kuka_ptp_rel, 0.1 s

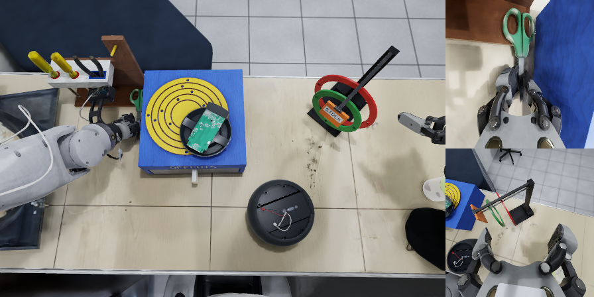R joints -59 -24 103 -121 -15 13 79, 457 -348 296, 79 22 -58, 27 -96 0, 121. L joints -41 -49 75 -97 -62 0 0, 524 292 22, 57 -25 -79, 4 -95 32, 9. Camera 240 37 753, 28 0 -96, 1 -100 0

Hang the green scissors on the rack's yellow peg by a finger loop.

L: PTP_REL {A1 -1.96, A2 1.45, A3 1.70, A4 -2.45, A5 1.18, A6 0.24, A7 0.73}
L: GRIP(0.0)
